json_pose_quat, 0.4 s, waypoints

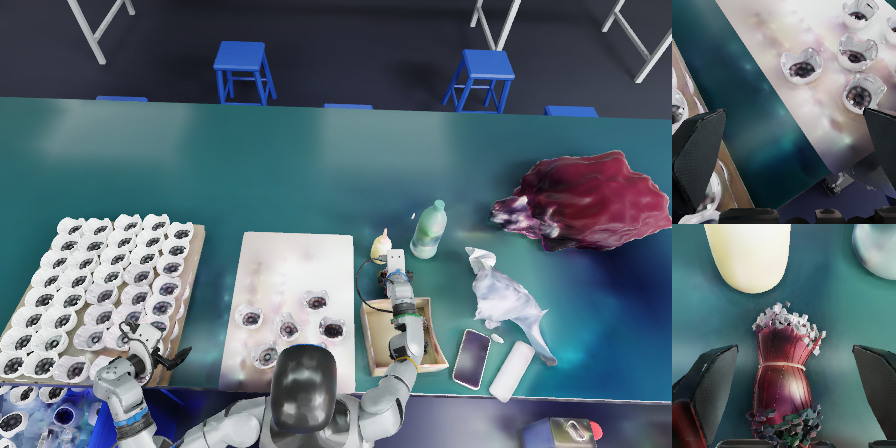R 449 -229 64, 66 -9 -75, 0 -99 12, 70. L 169 334 232, 70 -43 -57, -51 -86 2, 82. Camera -148 -29 1180, 57 -1 -82, 1 -100 2
{"right": {"position": [0.449, -0.229, 0.064], "rotation": [0.054, 0.934, 0.020, 0.352], "gripper": 0.070}, "left": {"position": [0.169, 0.334, 0.232], "rotation": [0.132, 0.856, -0.230, 0.443], "gripper": 0.082}}

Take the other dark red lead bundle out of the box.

{"right": {"position": [0.444, -0.228, 0.110], "rotation": [0.042, 0.926, 0.013, 0.375]}}
